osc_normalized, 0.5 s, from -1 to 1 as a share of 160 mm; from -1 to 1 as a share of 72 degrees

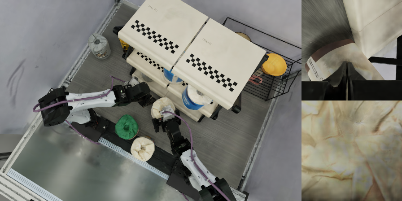R 199 -48 43, 54 60 -59, 75 -66 0, 91. L 253 44 86, 45 -35 -82, 78 -29 55, 0. Camera 70 -35 988, 19 10 -98, 47 -88 0

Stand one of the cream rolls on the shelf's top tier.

[-0.029, 0.002, 0.103, -0.007, -0.007, 0.001, -0.74, -0.006, 0.052, 0.098, -0.002, -0.006, 0.012, 1.00]
